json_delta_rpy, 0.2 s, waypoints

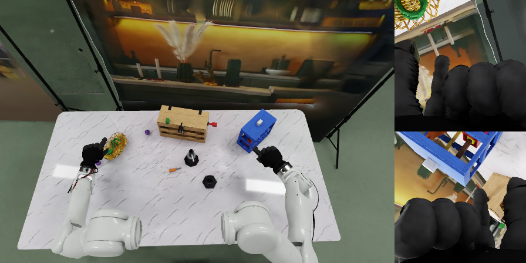R 393 -378 177, 34 43 -83, -84 -26 -48, 34, tips -5 -123 194, 0 -178 195, 10 -130 121, 20 -128 110, 29 -125 98. L 500 428 122, 62 -31 -72, 78 18 60, 33, tips -45 134 183, -41 186 184, -16 137 116, -2 136 108, 9 134 100. Camera -108 -41 1298, 50 -2 -87, -4 -100 0

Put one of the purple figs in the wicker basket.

{"right": {"position": {"x": 0.0, "y": 0.1, "z": 0.2}, "rotation": {"roll": 0.1, "pitch": 0.0, "yaw": 0.0}, "grip": 0.40, "thumb": {"thumb_x": 0.5, "thumb_y": -0.1, "thumb_z": -0.1}, "index": {"index_x": 0.2, "index_y": 0.2, "index_z": -0.1}}, "left": {"position": {"x": -2.8, "y": 6.2, "z": -2.4}, "rotation": {"roll": -0.9, "pitch": 1.5, "yaw": 2.4}, "grip": 0.35, "index": {"index_x": 0.6, "index_y": -0.7, "index_z": -0.2}}}
